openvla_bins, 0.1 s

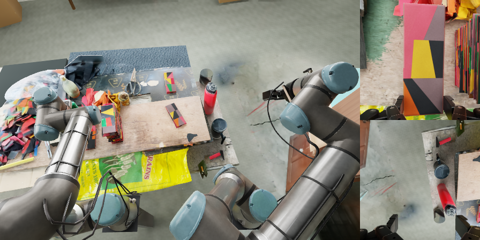R 383 -87 769, -1 5 100, -100 0 -1, 87. L -506 64 981, 0 50 87, 98 -17 10, 63. Camera 1046, 0 -50 -86

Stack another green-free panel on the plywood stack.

128 128 128 128 128 128 255 128 137 143 128 128 128 88
